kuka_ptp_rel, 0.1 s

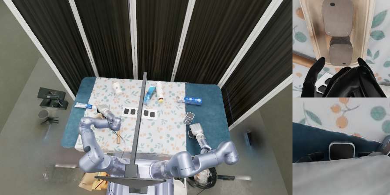R joints 20 -68 5 -89 -74 47 -25, 332 -388 40, -5 20 -98, 98 20 0, 67, tips -16 82 133, -25 137 142, -30 80 93, -38 85 71, -52 85 59. L joints -54 -93 -33 -86 -13 92 79, 425 335 81, 12 -16 -98, 80 60 0, 62, tips 25 83 127, 41 135 138, 34 78 80, 43 82 63, 56 84 49. Camera -140 -34 1329, 52 3 -86, 7 -100 1

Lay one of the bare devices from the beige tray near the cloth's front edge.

R: PTP_REL {A1 0.08, A2 0.71, A3 0.05, A4 -0.72, A5 0.21, A6 -0.09, A7 -0.09}
R: GRIP(73.4)
L: PTP_REL {A1 -1.20, A2 -1.39, A3 -0.01, A4 2.72, A5 -0.82, A6 0.19, A7 1.03}
L: GRIP(62.2)
